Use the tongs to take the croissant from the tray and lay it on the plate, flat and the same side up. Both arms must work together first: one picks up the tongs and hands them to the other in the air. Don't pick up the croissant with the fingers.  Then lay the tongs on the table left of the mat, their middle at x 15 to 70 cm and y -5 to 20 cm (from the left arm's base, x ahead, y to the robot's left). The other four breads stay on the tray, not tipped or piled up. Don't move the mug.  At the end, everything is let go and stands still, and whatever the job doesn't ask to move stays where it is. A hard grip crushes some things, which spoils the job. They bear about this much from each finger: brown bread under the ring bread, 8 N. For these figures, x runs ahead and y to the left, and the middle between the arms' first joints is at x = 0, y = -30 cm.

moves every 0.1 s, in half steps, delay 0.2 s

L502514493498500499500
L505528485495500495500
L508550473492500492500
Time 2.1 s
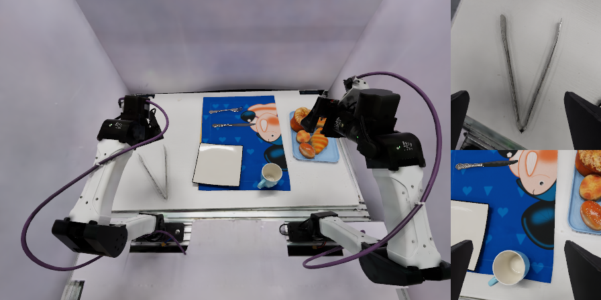C559 R567626352482552583597524506085 L420652355459572556587513547084

L511562467491500488500
L512564464492500485500
L515564468494500483500
L514564472494500483500
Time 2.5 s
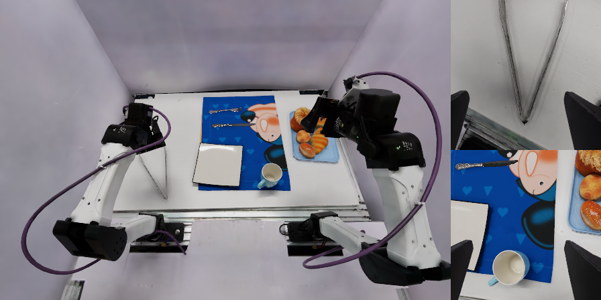C559 R567626352482552583597524506085 L421661350462578550588515545084

L512564474496500482500
L512564474496500482495
L514566474496500482495
L515564476496498482500
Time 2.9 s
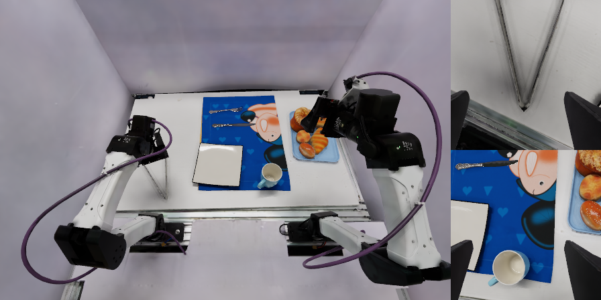C559 R567626352482552583597524506085 L422672343467584544589512543084

L515566476496498482500
L515566476494498483500
L515566476494498483500
L512544489499498488500
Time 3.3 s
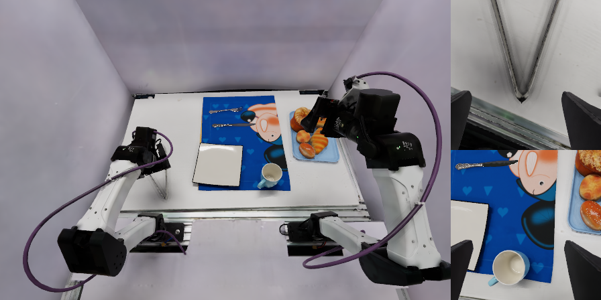C559 R567626352482552583597524506085 L424684337474589538590509542080

L510540491501498487500
L509534494502498489500
L508538490502498489500
L507528494500500492500
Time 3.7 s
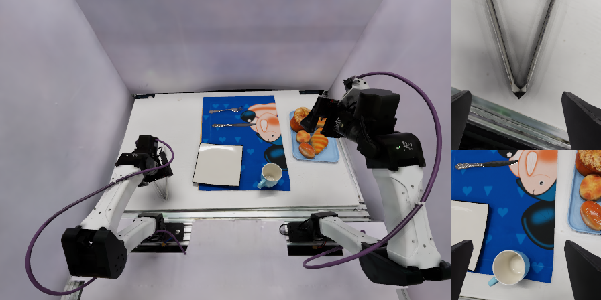C559 R567626352482553583597524506085 L426692333479592533591506542080

L505522497502500491500
L504518501502500493500
L503520497501500494500
L503520497
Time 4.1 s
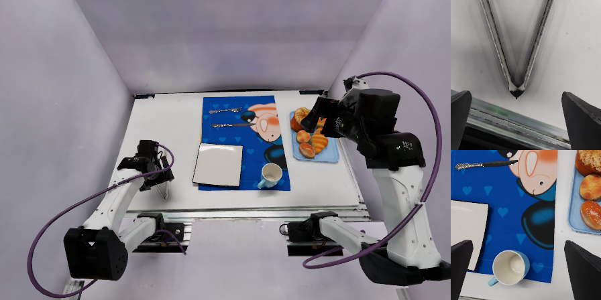C559 R567626352482553583597524506085 L427697330482593531591504542080

L503518497501500496500
L501518498501500496500
L501518498
L502514500501500496500
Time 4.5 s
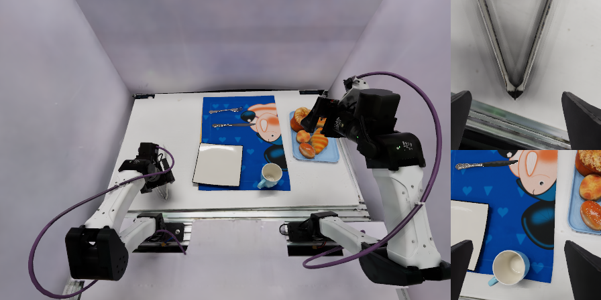C559 R567626352482553583597524506085 L427700329484594529591503542080

L500508502
L501504504
L499502504
L499502502
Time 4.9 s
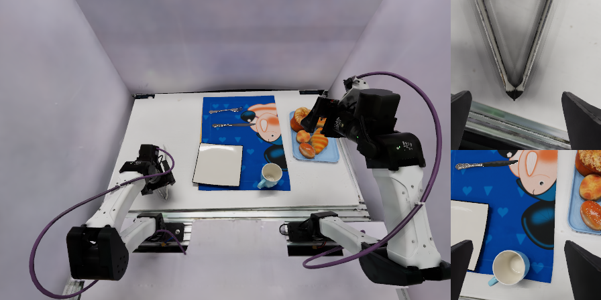C559 R567626352482553583597524506085 L428702328485595528591502542080

hold
hold
hold
hold
hold
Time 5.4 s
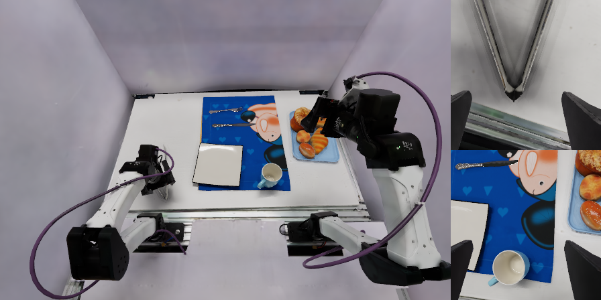C559 R567626352482553583597524506085 L428702328486595529591501542080

hold
hold
hold
hold
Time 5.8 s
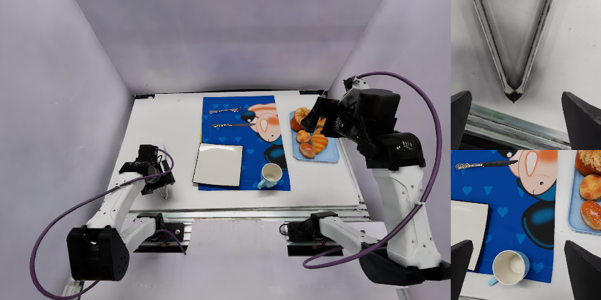C559 R567626352482553583597524506085 L427702328486594530591500542080

L498506499
L498512499
L495516497500502500500
L496518499
L496512501
L499512502
L499512504
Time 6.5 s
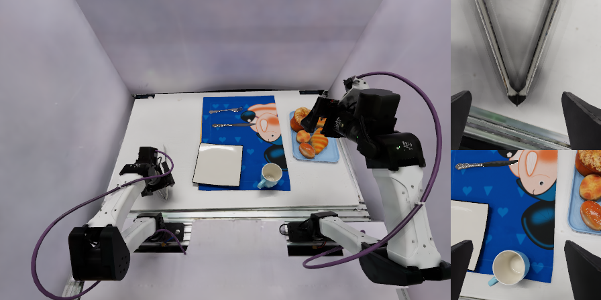C559 R567626352482553583597524506085 L427705327486595529591501542080

L499516504
L499518504
L501518506
L501520504
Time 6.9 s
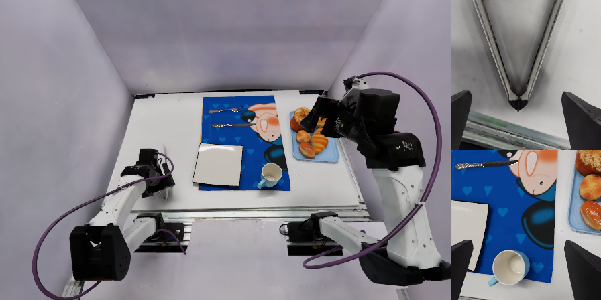C559 R567626352482553583597524506085 L426707327486595529591501541080

L501520504
L501522504
L501520504
L501516504
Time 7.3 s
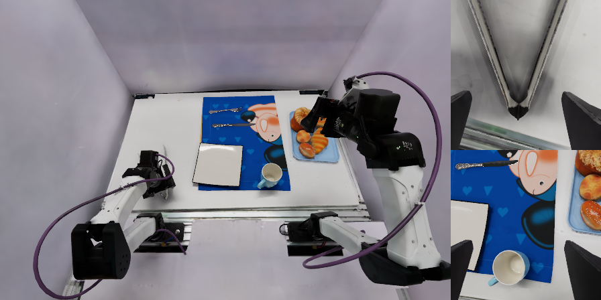C559 R567626352482553583597524506085 L426710327486594530591500541080

L501516506
L501518506
L501520504
L500522502
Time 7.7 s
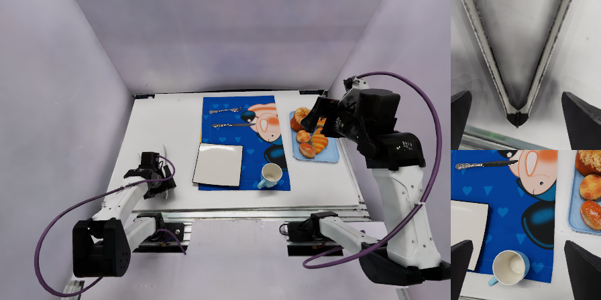C559 R567626352482553583597524506085 L426712327486594530591500541080

L501520504
L501520504
L501520504
L500500500
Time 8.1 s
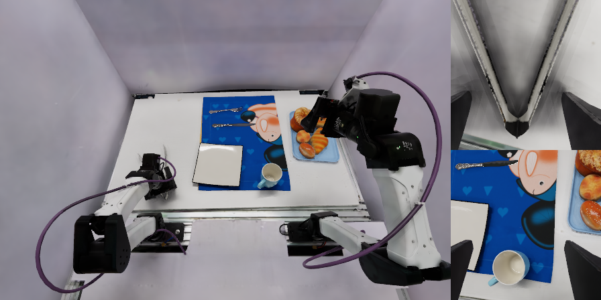C559 R567626352482553583597524506085 L426715327486594530591500541080

L500500500
L500498500
L500498498
L501496498
L501496498
L501494498
L501492498
L501492498498500500460
L500494498498500500460
L500494498498500500460
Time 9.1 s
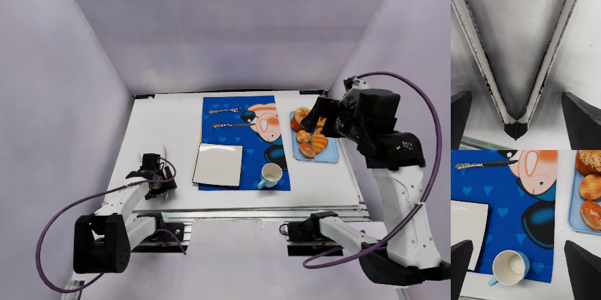C559 R567626352482553583597524506085 L426715328486594531591500541074

L500494498498500500460
L500494498498500500463
L500494498498500500478
L500494500498500500487
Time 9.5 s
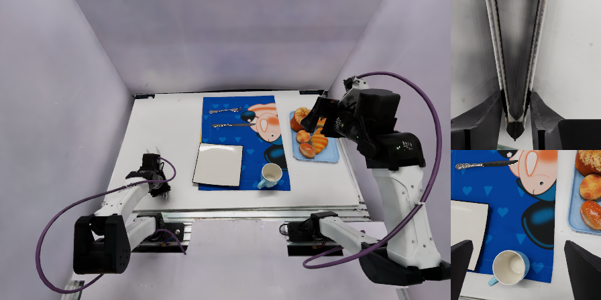C559 R567626352482553583597524506085 L427715328486594531591500541019

L500494500498500500487
L500496500500500500487
L500470502501500498490
L501444504503500495490
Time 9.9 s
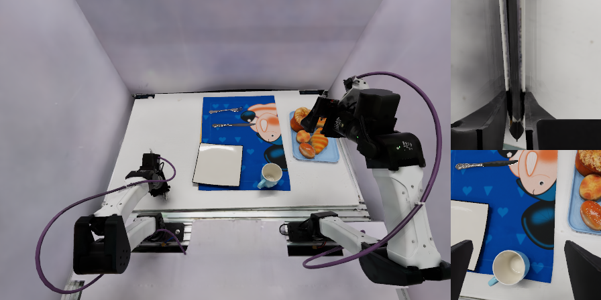C559 R567626352482553583597524506085 L427714327487594530591500541014

L510418508504502491490
L520404516507504486490
L526418512505504485490
L541432509504506474490
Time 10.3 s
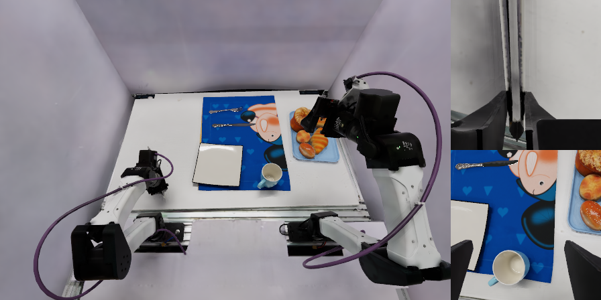C559 R567626352482553583597524506085 L427706328488595530591498541015

L553442508504508466490
L570442516507508459490
L578438527512508454490
L584438531514508454490
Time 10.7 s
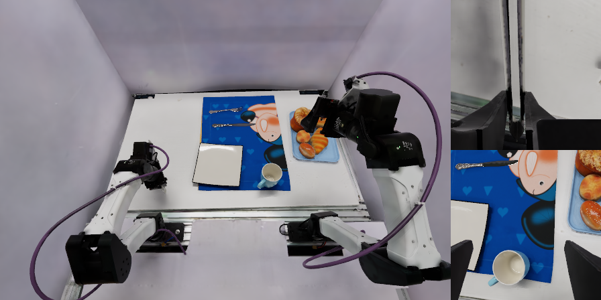C559 R567626352482553583597524506085 L431696329498595531592489538015

L588440532513508452490
R491508504500500508500 L592440533513508452490
R482516510500502516500 L595438535513510450490
R467528518501502531495 L595436537513510450490
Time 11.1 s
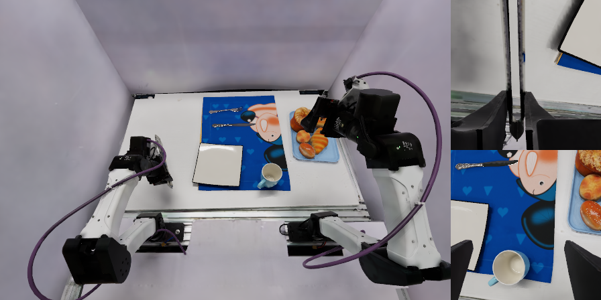C559 R567626352482553583597524506085 L441688331517592535589471535015

R457528527502504543495 L594432539515510449490
R448524531506504550493 L596432541517510449490
R443514536509504555500 L599430544518510446490
R441512537512504557494 L602430548520510446490
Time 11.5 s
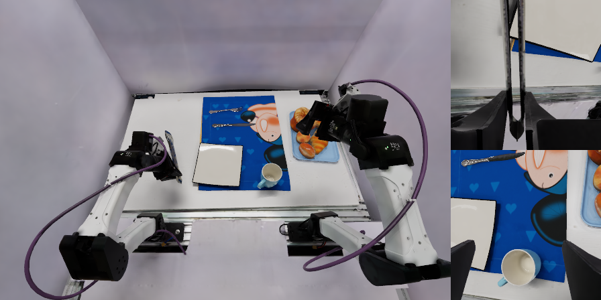C559 R564633353478554581594534502080 L452681333535587535583454532015

R437506538514504558500 L603430551521510443490
R435504538514502558494 L605430553522510445490
R435500536514502558500 L607432553524510445490
R435498538514502558494 L609440550522510447490
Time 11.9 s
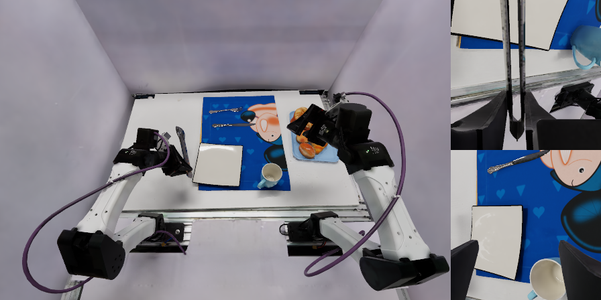C559 R558641357470549582583555498074 L463675337553577536572437528015

R437498536514504558500 L610446546520510448490
R437496536514504560494 L607456544518510448490
R439496535514504560500 L607460542517510449490
R439496537514504560494 L607462542518510448490
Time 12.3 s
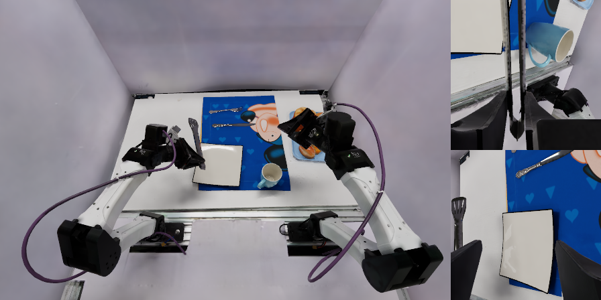C559 R550648362461541583568574495068 L477669342567563539559423522015

R439498539514502558500 L606458540520510448490
R439498539514504558494 L608456538522510447490
R443496538514504560500 L605450536524510447490
R445492536514506560494 L605446535526510446490
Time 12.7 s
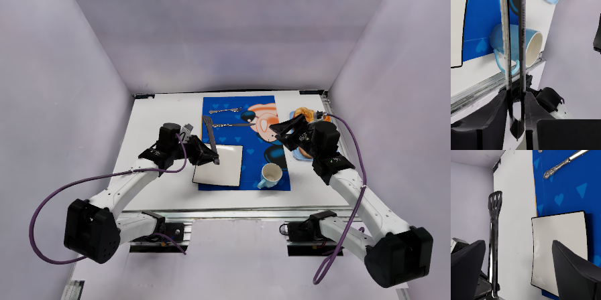C559 R542655366455530584547588494061 L491669347578550538545413521015

R449488537516508560500 L602444531526510446490
R455484535516510558495 L595442527527510448490
R462476532517510554500 L583442521526510453490
R472470527517510547500 L568440517527508457490
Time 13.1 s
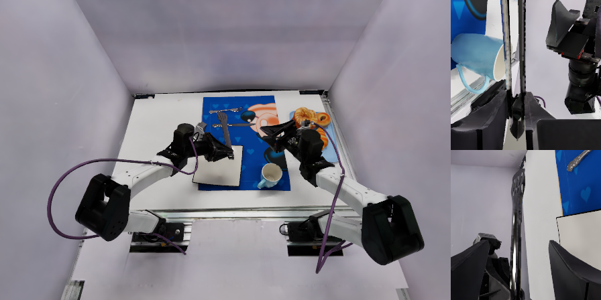C559 R534663370450521584525596492055 L505669352586534537530406518015

R484458518519510537500 L546440512527506465490
R492456510518508524500 L539436509526504469490
R499458504514506517500 L535436508526504471490
R500468502511504512500 L537440508524504472490
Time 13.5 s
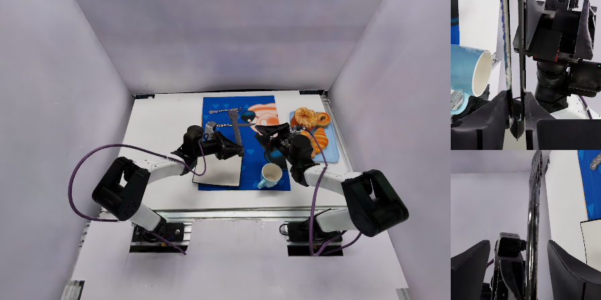C559 R529665374450510586508599493053 L514668355591523535519403515015

R500482500508504506500 L535446510523504474490
R500488500505504505500 L533444509523502474490
R500494500 L531440509523502476490
L530438507525502476490
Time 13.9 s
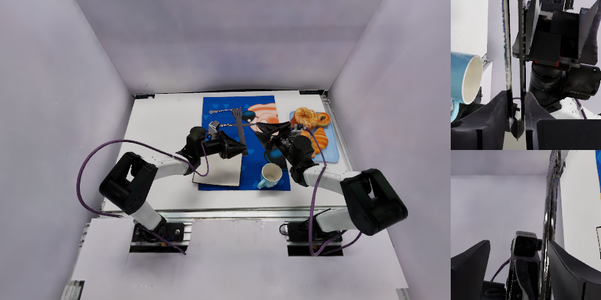C559 R529660374451503587503600498053 L517668356592517535513402514015

L528440506523502476490
R500504500 L521446503522502478490
R498504500 L516448500520502481490
L512448499521502483490
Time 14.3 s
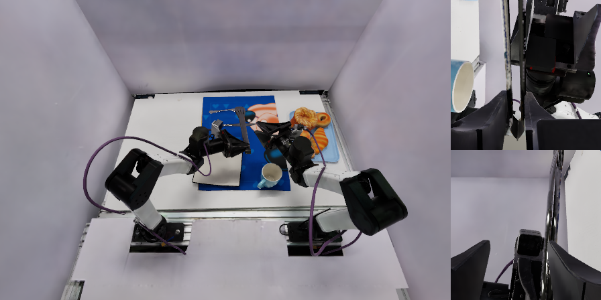C559 R529660374452501588501600499053 L520667357593513534509401512015

L510448500521502485490
L510452500521502485490
L510452500519502485490
L510456500519502485490
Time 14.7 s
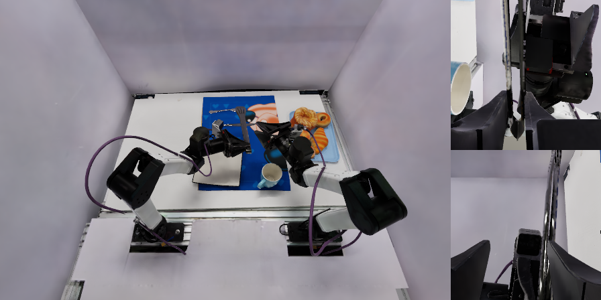C559 R529660374452502588501600499053 L521666357593511535508401512015

L508464498516502488490
L504474499512500491490
L500482500509500494490
L498488500505500497490
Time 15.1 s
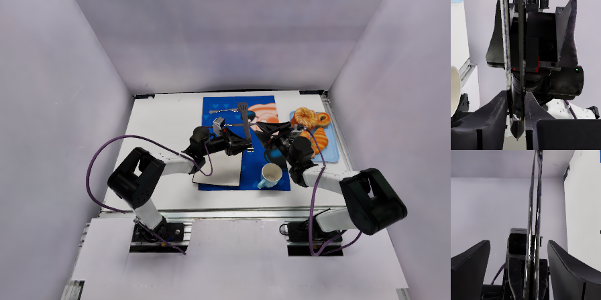C559 R529660374452502588501600499053 L522662357594505534503400506015

L498496500
hold
hold
hold
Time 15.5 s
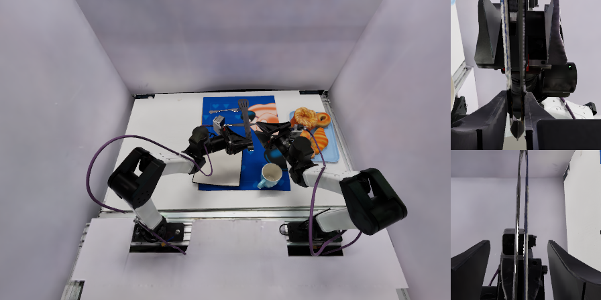C559 R529660374452502588501600499053 L522660357594502534501400503015

hold
hold
hold
hold
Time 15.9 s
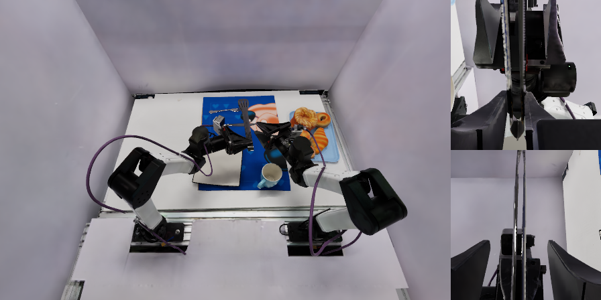C559 R529660374452502588502600498053 L522660357594502534501400503015

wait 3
R482498504
R467498508
R458496512
R475490514
R485484516505506503500
R492484516505508503500
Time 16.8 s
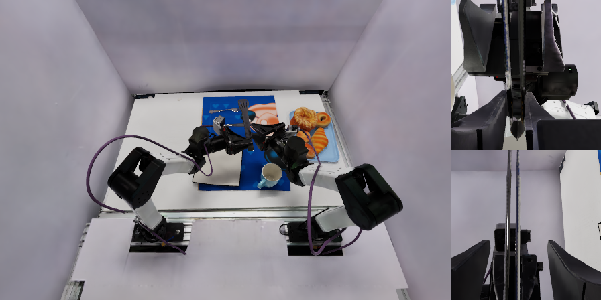C559 R523662374449504586503600496053 L522660357594502534501400503015

R485484516505506503500
R485482514505506503500
R487482513507506502500
R489482513507506502500
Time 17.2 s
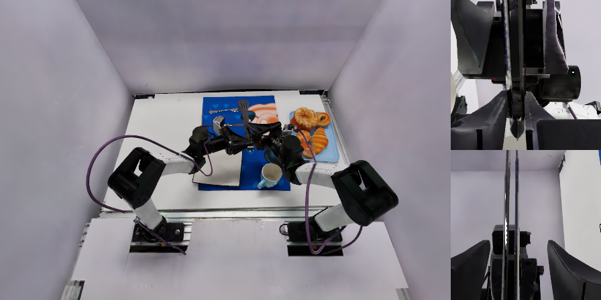C559 R521663375449505586503600496053 L522660357594502534501400504015

R489484513505506503500
R495482512507506502500
R500478510507506502500
R504480509507506502500
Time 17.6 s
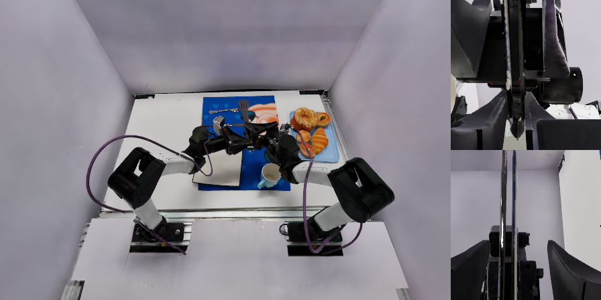C559 R518663376449505586503600496053 L522660357594502534501400504015

R504480509507504502500
R504480509507504502460
R504480507507504502460
R504482507505504503460
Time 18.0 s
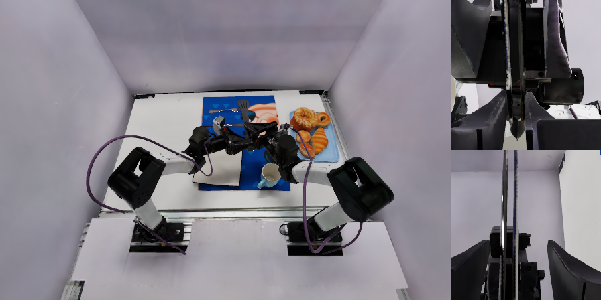C559 R517663376450505586503600496048 L522660357594502534501400504015

R505490505504504501485
R505492505504504501486
R505492505504504501486
R505492505504504501486
